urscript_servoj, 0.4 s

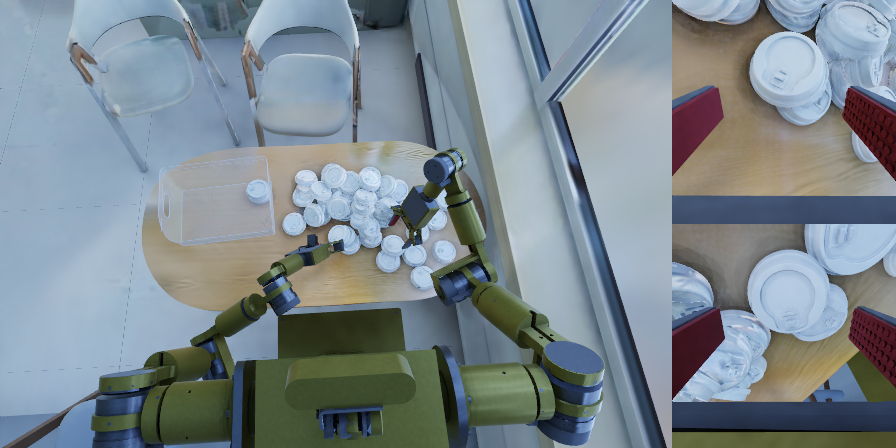R joints -52 103 -108 76 29 -121 -72, 437 -200 66, -29 32 -90, -92 -35 17, 83. L joints -96 -99 157 -114 12 90 -68, 422 21 70, 44 -42 -79, -5 -89 45, 81. Camera 80 12 1234, 33 -1 -94, -5 -100 -1
servoj([-0.9126, 1.8015, -1.8842, 1.3265, 0.5106, -2.1200, -1.2615]) # right
rq_move(0) # right
servoj([-1.6697, -1.7198, 2.7463, -1.9975, 0.2151, 1.5637, -1.1804]) # left
rq_move(6) # left

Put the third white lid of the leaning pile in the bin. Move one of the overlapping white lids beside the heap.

servoj([-0.9152, 1.7734, -1.9214, 1.3392, 0.5645, -2.1049, -1.2357]) # right
servoj([-1.6503, -1.7358, 2.7316, -1.9805, 0.2351, 1.5450, -1.1636]) # left
rq_move(0) # left
